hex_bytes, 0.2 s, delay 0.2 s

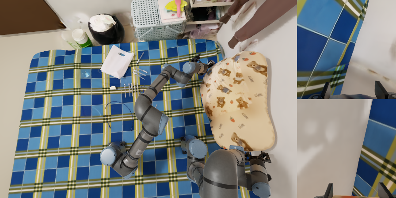R 700 1000 -150, 49 70 53, -75 64 -15, 71. L 463 1006 482, 75 60 26, 49 -78 40, 71. Camera 1144, -4 97 22, 100 4 0

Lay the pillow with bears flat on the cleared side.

6E37F98257AF76274B3369326EF5BE7DD8CC76B32D
